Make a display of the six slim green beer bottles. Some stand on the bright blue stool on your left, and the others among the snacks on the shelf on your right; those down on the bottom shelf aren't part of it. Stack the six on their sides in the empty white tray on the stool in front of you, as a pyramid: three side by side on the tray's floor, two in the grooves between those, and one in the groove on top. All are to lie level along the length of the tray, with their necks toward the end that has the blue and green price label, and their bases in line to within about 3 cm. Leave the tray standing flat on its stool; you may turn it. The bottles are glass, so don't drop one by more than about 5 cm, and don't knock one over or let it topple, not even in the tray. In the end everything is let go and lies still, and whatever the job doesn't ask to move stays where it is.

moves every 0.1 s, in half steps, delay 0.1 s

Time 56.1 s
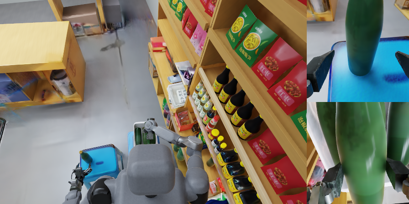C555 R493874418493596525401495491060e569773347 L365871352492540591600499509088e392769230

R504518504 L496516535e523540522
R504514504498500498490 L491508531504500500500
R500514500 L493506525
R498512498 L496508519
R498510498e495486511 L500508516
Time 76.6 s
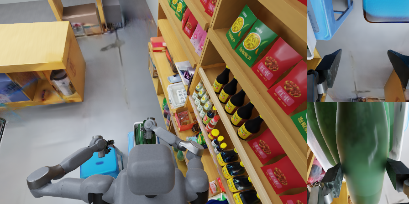C555 R487861417489595528401490495061e570779342 L412845382501592538402508483068e363739286

R490478519501494494490 L498498496
R498486514
R497492508
R497490506
R495490507
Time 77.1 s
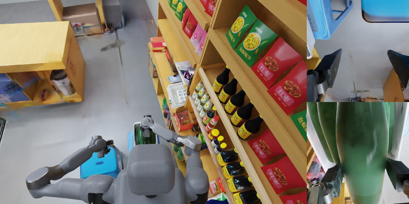C555 R486860419492596528400494492061e567774348 L411844382500592538402508482068e362739285

R495490507
R494492505
R496494502
hold
hold
hold
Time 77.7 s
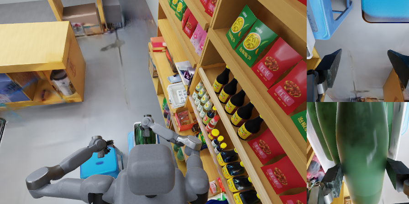C555 R486859420491595529401493492061e567773348 L411844381501592538402508482068e362739285

hold
R500512500502498498490
R500522498502496498490
R502528496
R503528494500496498490e503484512
R503526494e506478515
R508520499
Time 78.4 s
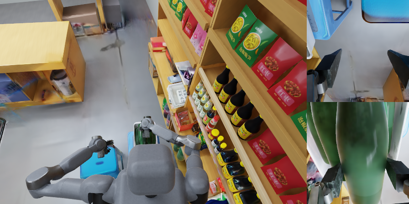C555 R484863419490595529401493489061e567773349 L411844381501592538402508482068e362739285

R512518503502498496490
R508520501
R506516499
R504510498e503488508
R502508496e503488510
